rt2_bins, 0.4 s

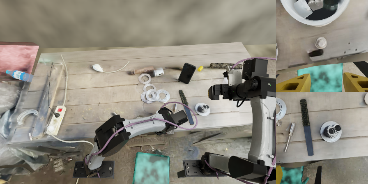R 270 -332 312, 46 0 -89, 0 -100 0, 94. L 198 -79 64, 25 -4 -97, -12 -99 1, 35. Camera -83 47 898, 53 1 -85, -1 -100 -1

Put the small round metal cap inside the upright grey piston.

0 128 128 128 128 128 128 0 140 126 110 128 128 128 159
